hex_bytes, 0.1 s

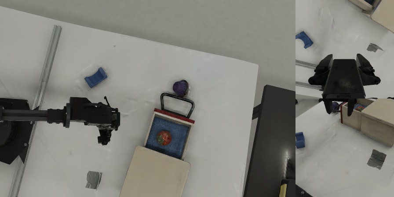R -113 878 105, -16 99 -1, 15 1 -99, 52. Camera 1030, 0 98 20, 100 0 0

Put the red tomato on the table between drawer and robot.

8C98328037AF8177C2000
